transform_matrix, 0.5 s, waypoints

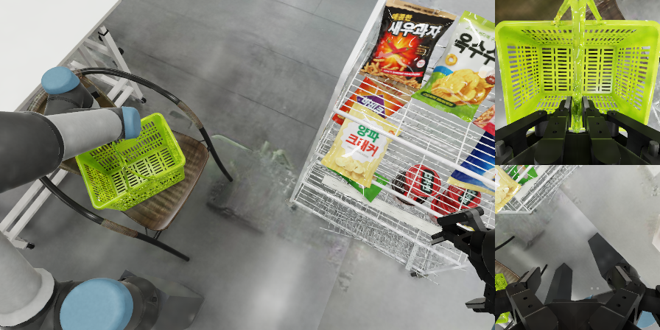R 329 -253 1160, -4 2 -100, -68 -73 2, 85. L 371 600 732, 0 -7 -100, 84 -54 4, 11. Camera 151 -5 1656, 34 18 -92, 47 -88 0
right matrix: 0.733 -0.679 -0.042 0.329 -0.679 -0.734 0.017 -0.253 -0.042 0.016 -0.999 1.160; gripper: 0.085
left matrix: 0.537 0.844 0.000 0.371 0.842 -0.535 -0.067 0.600 -0.057 0.036 -0.998 0.732; gripper: 0.011

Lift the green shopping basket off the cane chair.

left matrix: 0.608 0.794 -0.004 0.377 0.792 -0.608 -0.054 0.568 -0.045 0.030 -0.999 0.762; gripper: 0.000
